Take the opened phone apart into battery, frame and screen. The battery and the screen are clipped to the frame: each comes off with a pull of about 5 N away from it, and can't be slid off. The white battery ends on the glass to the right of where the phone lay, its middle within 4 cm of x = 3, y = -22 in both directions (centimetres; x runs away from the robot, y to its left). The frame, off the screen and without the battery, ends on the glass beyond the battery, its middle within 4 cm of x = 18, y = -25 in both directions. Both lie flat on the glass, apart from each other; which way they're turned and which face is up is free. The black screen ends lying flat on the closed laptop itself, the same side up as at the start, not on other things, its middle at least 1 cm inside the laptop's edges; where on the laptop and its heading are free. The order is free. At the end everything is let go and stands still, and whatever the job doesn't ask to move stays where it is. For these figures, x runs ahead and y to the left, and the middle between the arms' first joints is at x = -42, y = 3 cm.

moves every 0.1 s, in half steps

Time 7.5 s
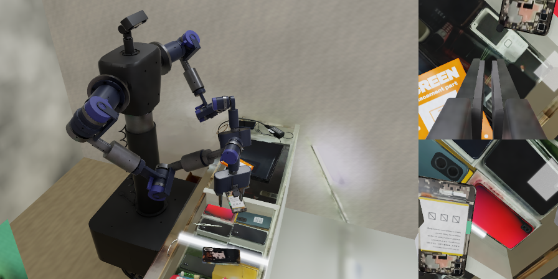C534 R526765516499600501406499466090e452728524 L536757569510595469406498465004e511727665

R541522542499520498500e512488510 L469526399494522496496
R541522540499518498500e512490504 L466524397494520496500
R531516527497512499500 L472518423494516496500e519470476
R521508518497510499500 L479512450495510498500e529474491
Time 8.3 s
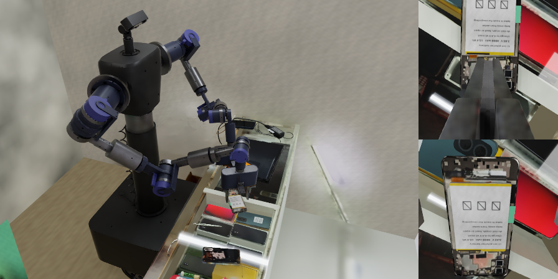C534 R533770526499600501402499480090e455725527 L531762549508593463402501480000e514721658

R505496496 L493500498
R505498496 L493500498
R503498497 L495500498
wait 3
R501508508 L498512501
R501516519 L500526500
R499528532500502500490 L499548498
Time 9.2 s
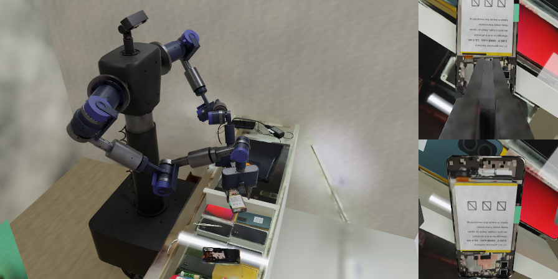C534 R534771527500600500402500481087e454726527 L530766548508593463402500479000e513721659

R500538540500502500490e486510503 L501564497e514502516
R500536534500500500493e489512493 L500558500502502499500e521498516
R498532524500500500495 L503550501
R500520511 L502530499
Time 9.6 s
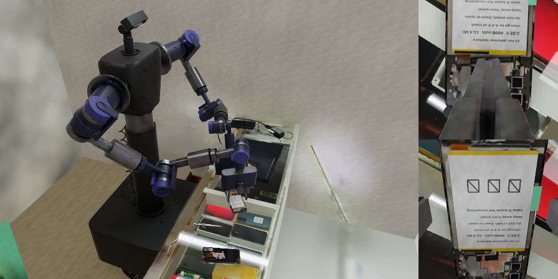C534 R534778533499600500402499481078e452727528 L530777548508593464402501480000e515722661

R499510503 L500514500
R500504500e499506485 L500506500e515494505
Re501504485 Le515492505
hold
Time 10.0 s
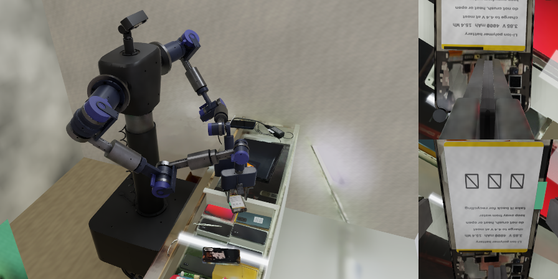C534 R534779534500600500402500481078e452728527 L529779548507593464402500480000e516722662

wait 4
R500502500 L502502499
R500504500 L504504500
R498508501 L503506501
R496512500 L503508503e518494508
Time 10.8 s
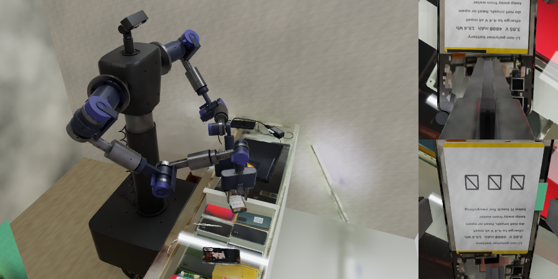C534 R534780534500600500402500481078e452728526 L530780548508593464402500480000e516722662

R498510501e497508480 L501508502e521492509
R498506501e500506477 L503506503
R499504498500498500472
R500502500500500500472
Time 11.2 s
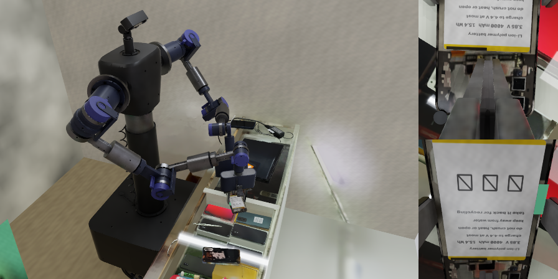C534 R533782534499600500402499481071e452729524 L530780548508593463402501481000e518721663

R500500500500500500479
R500500500500500500479
R500500500500500500479
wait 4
R500500500500500500514
R500502500500500500505
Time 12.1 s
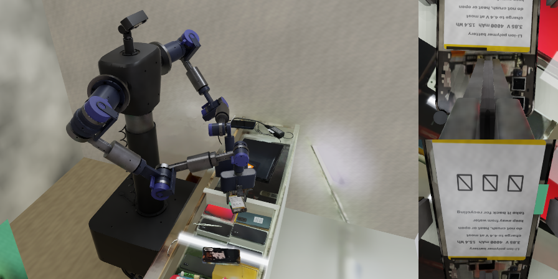C534 R533782534499600500402499481078e452729524 L530780548508593463402501481000e518721663

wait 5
R500498500
R500496500
R500496500
R500496500
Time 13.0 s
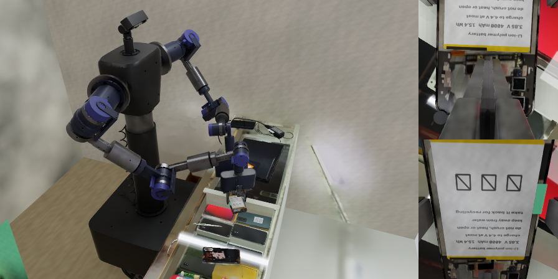C534 R533782534499600500402499481076e452729524 L530780548508593463402501481000e518721663

hold
Re500502489
Re500502489
hold
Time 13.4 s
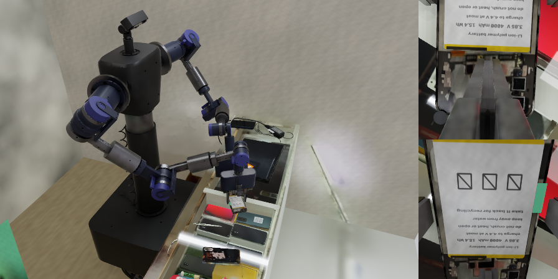C534 R533781534499600500402499481076e452729523 L530780548508593463402501481000e518721663

hold
hold
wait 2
R500498500
R500498500500500500473
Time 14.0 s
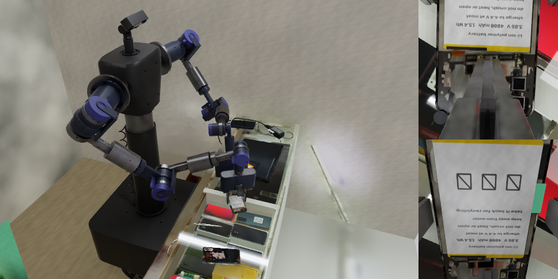C534 R533781534499600500402499481069e452729523 L530780548508593463402501481000e518721663

R500498500500500500473
R500500500500500500488
R500500500500500500489
R500500500500500500489
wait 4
R498496501
R500492500
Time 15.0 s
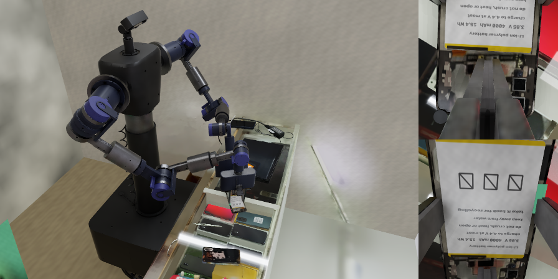C534 R533781534499600500402499481061e452729522 L531780548508593463402501481000e518721663

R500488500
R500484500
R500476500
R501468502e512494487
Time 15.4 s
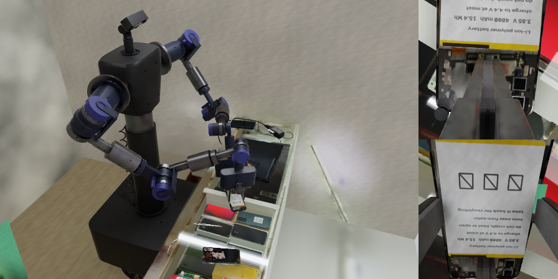C534 R533776534499600500402499481061e453728522 L531780548508593463402501481000e518721663

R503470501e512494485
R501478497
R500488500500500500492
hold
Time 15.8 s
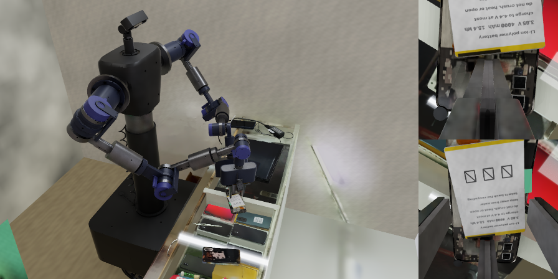C534 R533773534499600500402499481051e455727521 L531780548508593463402501481000e518721663

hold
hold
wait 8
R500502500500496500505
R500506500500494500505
